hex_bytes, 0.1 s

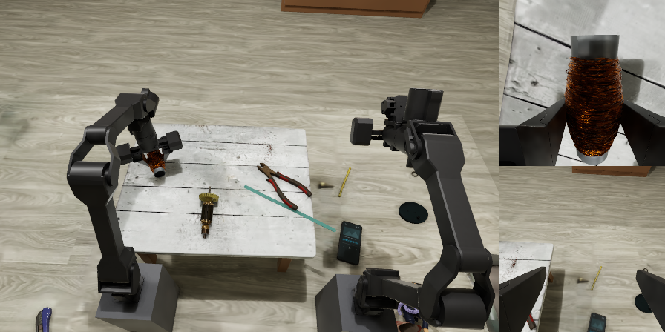R 344 561 511, 5 62 78, 100 -2 -5, 86. L -280 789 560, 0 100 -1, 93 0 36, 42. Camera 1140, 2 82 57, 100 -2 0

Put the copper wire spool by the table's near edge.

8008008008008008000007317397FB7FD7FD8C8FFF
